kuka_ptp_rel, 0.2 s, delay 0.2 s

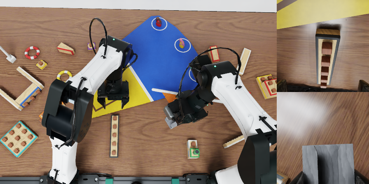R joints 14 95 69 -76 -31 -109, 215 -112 126, -29 44 -85, 87 49 -5, 39. L joints -25 121 96 -89 8 -25, 267 105 90, -43 4 -90, 4 -100 -6, 58. Camera 15 40 893, 36 -3 -93, 0 -100 3

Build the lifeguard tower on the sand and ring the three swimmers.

R: GRIP(0.0)
L: PTP_REL {A1 -0.39, A2 -0.62, A3 -3.96, A4 2.78, A5 0.00, A6 -0.22}
L: GRIP(59.6)
